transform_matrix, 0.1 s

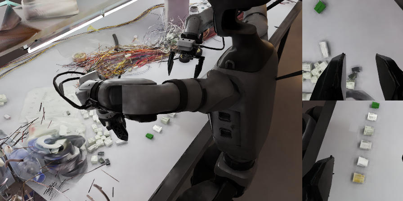R 196 -91 127, -17 69 -71, 97 24 0, 79. L 201 213 111, -25 -24 -94, -71 70 0, 33. Camera -156 624 656, 43 -65 -63, -83 -55 0
right matrix: -0.170 0.971 -0.168 0.196 0.686 0.239 0.687 -0.091 0.707 0.001 -0.707 0.127; gripper: 0.079
left matrix: -0.658 -0.711 -0.246 0.201 -0.669 0.703 -0.243 0.213 0.346 0.005 -0.938 0.111; gripper: 0.033

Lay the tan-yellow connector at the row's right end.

right matrix: -0.004 1.000 -0.021 0.191 0.673 0.018 0.740 -0.079 0.740 -0.011 -0.673 0.140; gripper: 0.080
left matrix: -0.658 -0.712 -0.246 0.202 -0.669 0.702 -0.243 0.213 0.346 0.004 -0.938 0.111
